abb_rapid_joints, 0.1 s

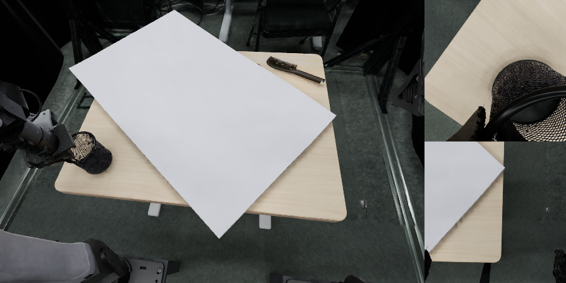R joints -14 78 98 -83 -7 -12, 281 -274 310, 47 1 -88, 0 -100 -1, 94. L joints 38 94 59 -44 -1 0, 251 428 59, 15 12 -98, 61 -79 -1, 11. Camera 57 0 563, 47 10 -88, 11 -99 -5
T_ROB_R: MoveAbsJ [-13.6,77.9,98.4,-83.3,-6.6,-11.9], vmax, fine, tool0;
T_ROB_R: g_MoveTo 94.0;
T_ROB_L: MoveAbsJ [38.0,93.9,59.3,-44.1,-0.7,-0.4], vmax, fine, tool0;
T_ROB_L: g_MoveTo 11.4;

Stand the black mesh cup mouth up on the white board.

T_ROB_L: MoveAbsJ [34.8,91.7,70.9,-57.9,-0.8,-1.6], vmax, fine, tool0;
T_ROB_L: g_MoveTo 5.3;
